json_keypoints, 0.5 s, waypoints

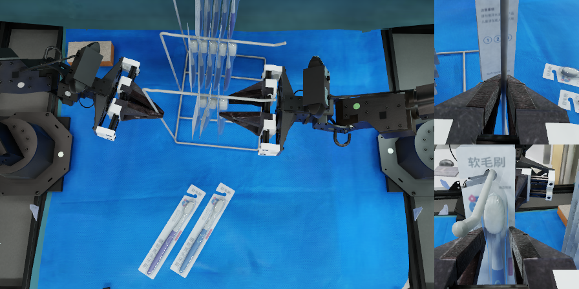R 32 6 239, 8 100 -3, 100 -8 -1, 19. L 44 135 179, -26 -93 -26, -97 26 2, 2. Camera -162 28 768, 24 -1 -97, 0 -100 1
{"right": {"points": [23.3, -114.0, 242.6, 13.0, 7.1, 239.5, 51.9, 4.2, 239.2]}, "left": {"points": [74.7, 246.9, 209.6, 33.4, 137.9, 178.9, 54.9, 132.2, 178.4]}}

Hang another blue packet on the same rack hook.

{"right": {"points": [23.8, -110.3, 242.4, 20.5, 10.2, 239.3, 45.3, 8.4, 239.0]}, "left": {"points": [74.5, 246.9, 209.5, 34.2, 137.6, 178.8, 53.6, 132.5, 178.4]}}
